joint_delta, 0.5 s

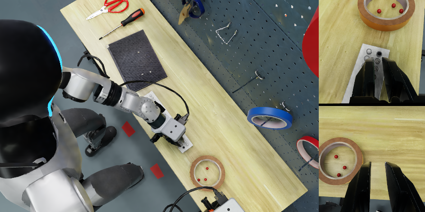R joints -6 -36 -20 9 16 36 33, 264 -324 102, 70 7 -71, 10 -99 -1, 17. L joints -51 0 -57 57 -16 2 -20, 264 -119 30, 27 -73 -63, -94 -34 -1, 11. Camera 144 -193 873, 15 23 -96, 85 -53 0

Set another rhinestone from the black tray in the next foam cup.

R500500500500500500500499 L514548500364492594516499
